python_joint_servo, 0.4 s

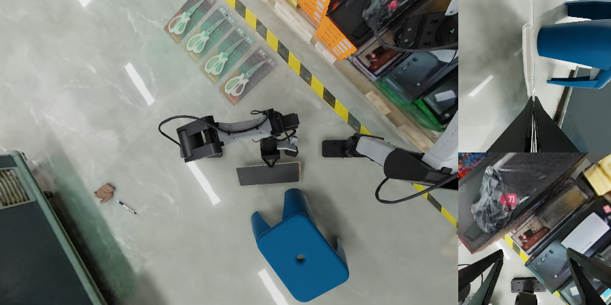R joints -13 78 98 -84 -6 -11, 278 -356 307, 44 0 -90, -1 -100 0, 98. L joints -76 111 66 -58 53 15, -58 -7 75, -81 -7 -58, -58 -6 81, 3. Camera 23 -4 853, -4 21 -98, -2 -98 -21
right.servo_j([-0.227, 1.362, 1.702, -1.463, -0.101, -0.193])
right.gripper.move(0.098)
left.servo_j([-1.322, 1.934, 1.153, -1.007, 0.930, 0.258])
left.gripper.move(0.003)

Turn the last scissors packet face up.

left.servo_j([-1.322, 1.937, 1.160, -1.016, 0.941, 0.261])
left.gripper.move(0.000)
